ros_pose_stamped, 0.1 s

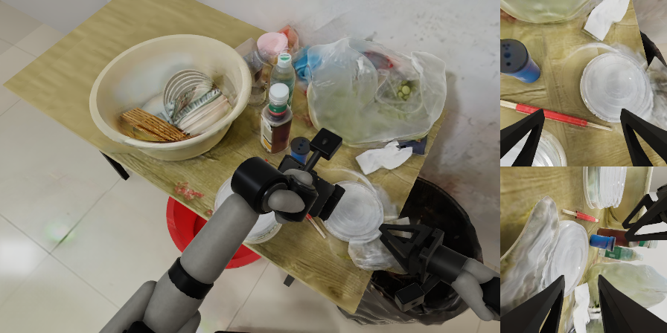R 429 -155 77, 57 72 -40, 24 32 92, 36. L 510 -15 110, 39 -46 -80, -61 -78 15, 81. Base. Camera 235 98 708, 46 3 -89, 6 -100 -1
right_pose: {position: {x: 0.4285, y: -0.1549, z: 0.0769}, orientation: {x: 0.270, y: 0.792, z: 0.515, w: 0.185}}
right_gripper: {position: 0.0356}
left_pose: {position: {x: 0.5099, y: -0.0147, z: 0.1100}, orientation: {x: 0.903, y: -0.287, z: 0.272, w: 0.167}}
left_gripper: {position: 0.0810}
base: {forward: 0.0000, left: 0.0000, turn_left: 0.000}

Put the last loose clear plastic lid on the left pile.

right_pose: {position: {x: 0.4249, y: -0.1921, z: 0.0552}, orientation: {x: 0.275, y: 0.794, z: 0.510, w: 0.182}}
right_gripper: {position: 0.0362}
left_pose: {position: {x: 0.5140, y: -0.0535, z: 0.1109}, orientation: {x: 0.902, y: -0.284, z: 0.265, w: 0.187}}
left_gripper: {position: 0.0820}
base: {forward: 0.0000, left: 0.0000, turn_left: -0.001}
